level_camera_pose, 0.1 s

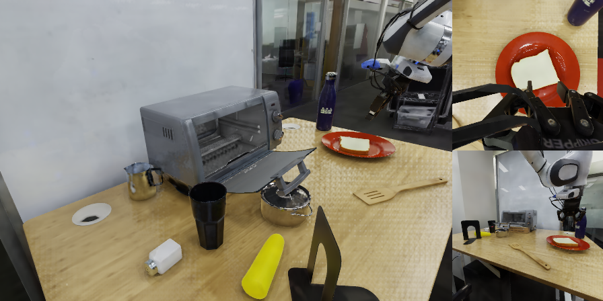R 518 272 882, -27 93 25, 70 1 72, 50. Camera 411, -1 41 91, 100 3 0
R629568470473593525570501572050

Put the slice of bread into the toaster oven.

R620574475470593523561501579050
